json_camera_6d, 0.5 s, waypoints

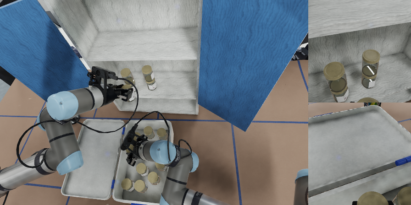R -108 222 863, -46 20 86, 43 -81 41, 47. L -117 -57 767, 47 -22 86, 86 33 -39, 47. Camera 923, -18 -52 -84
{"right": {"position": [-0.108, 0.222, 0.863], "rotation": [-0.779, -0.558, -0.288, 0.425, -0.806, 0.411], "gripper": 0.047}, "left": {"position": [-0.117, -0.057, 0.767], "rotation": [0.194, -0.920, -0.342, 0.863, 0.326, -0.387], "gripper": 0.047}}

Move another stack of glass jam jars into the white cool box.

{"right": {"position": [-0.103, 0.236, 0.885], "rotation": [-0.778, -0.559, -0.287, 0.427, -0.805, 0.412], "gripper": 0.060}, "left": {"position": [-0.117, -0.057, 0.767], "rotation": [0.195, -0.919, -0.342, 0.862, 0.327, -0.387], "gripper": 0.007}}
